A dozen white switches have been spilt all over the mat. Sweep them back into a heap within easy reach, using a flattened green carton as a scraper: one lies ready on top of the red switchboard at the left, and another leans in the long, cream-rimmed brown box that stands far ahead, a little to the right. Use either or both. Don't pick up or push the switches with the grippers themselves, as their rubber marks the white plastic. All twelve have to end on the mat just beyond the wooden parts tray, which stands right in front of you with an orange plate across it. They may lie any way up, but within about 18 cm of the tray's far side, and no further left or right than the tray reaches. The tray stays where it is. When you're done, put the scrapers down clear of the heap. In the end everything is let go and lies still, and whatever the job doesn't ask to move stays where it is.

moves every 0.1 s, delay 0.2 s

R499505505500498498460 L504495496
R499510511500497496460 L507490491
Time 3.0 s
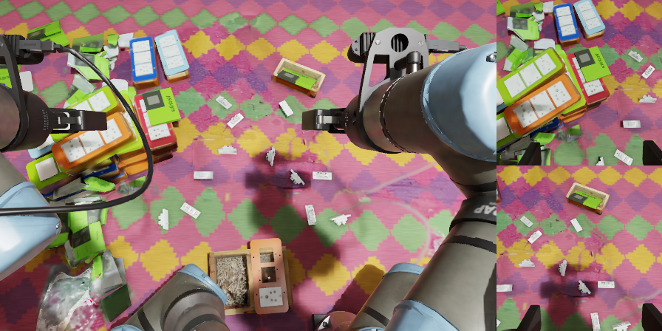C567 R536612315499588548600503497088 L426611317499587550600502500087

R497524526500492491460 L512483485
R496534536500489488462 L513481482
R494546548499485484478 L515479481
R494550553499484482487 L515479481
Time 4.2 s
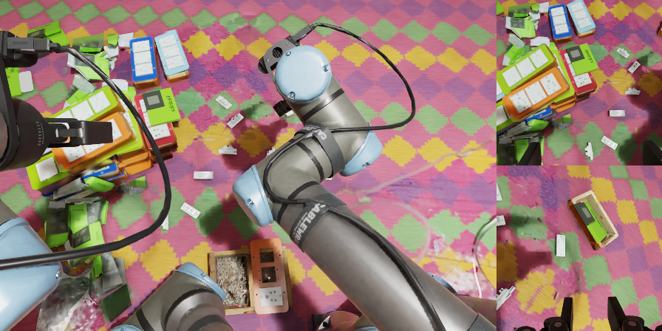C567 R531656362521583552575452546034 L435600305499587550600501500087

R494550554500484482500
R495549553500485483500
R497547550499486485500
R499546548499488487500
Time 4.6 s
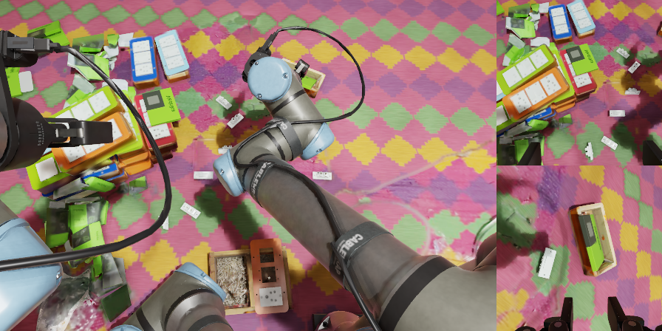C567 R528674382528577557551438559034 L435599305499587550600501500087

R505543542500491491500
R509542539500495494500
R511532528500498497500
R508524520
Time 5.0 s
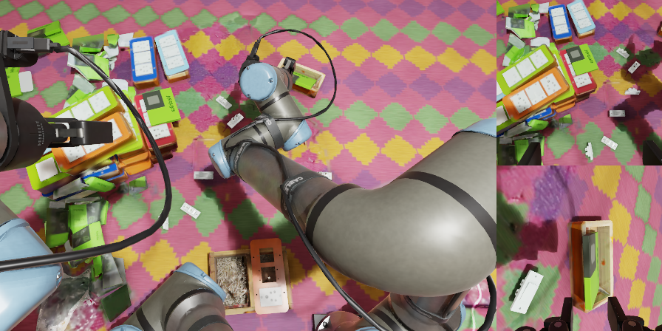C567 R530690398531574560535433565034 L435599305499587550600502500087

R505510509
R502505504
hold
hold
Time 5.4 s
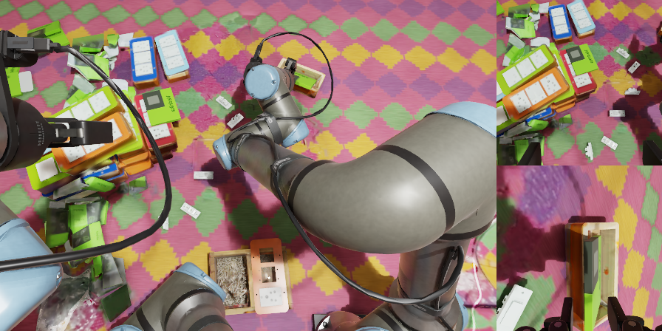C567 R532696403531574560534432565034 L435599305499587550600502500087

hold
R503505504504500498500
R506510507509500495500
R511519512515501492500
R513523515517501491500
R513522516513501493500
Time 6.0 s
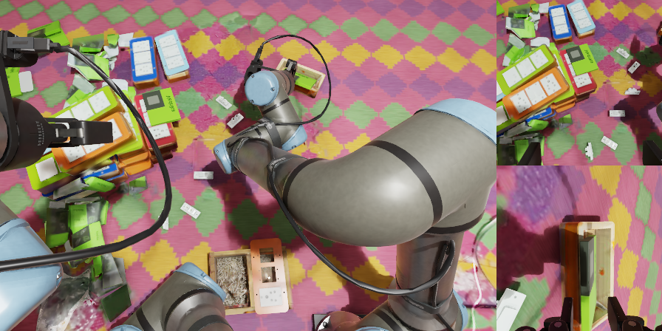C567 R534699405535566567531425558034 L435599305499587550600502500087

R510517515507500496500
R507511514
R507510513
R504506507500500500466
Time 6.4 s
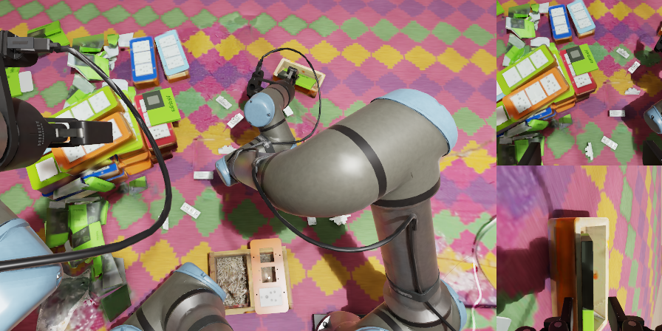C567 R538705411539555574526416548034 L435599305499587550600502500087

R502503503500500500466
R500501500500500500466
R500501500500500500481
R500500500500500500491
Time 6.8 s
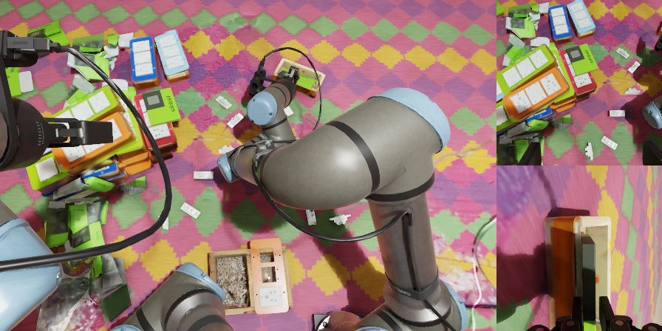C567 R539707412539555574526416548009 L435599305499587550600502500087

R500500500500500500492
R500500500500500500492
hold
R500492499
R499484498
R499467495497501502492
R499455492495502504492
R503453484482505513492
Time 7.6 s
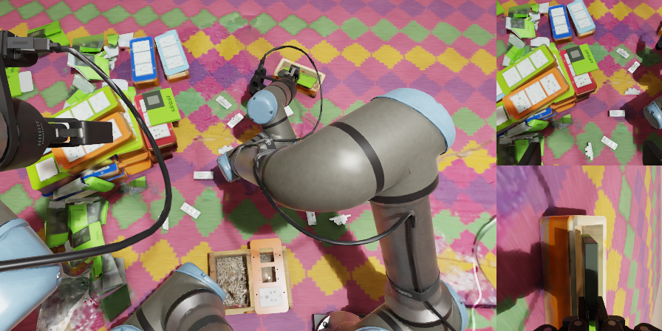C567 R539703412540556573526417549009 L435599305499587550600502500087

R509459478472507520492
R513469473463510526492
R513478472463510526492
R512493472464510525492
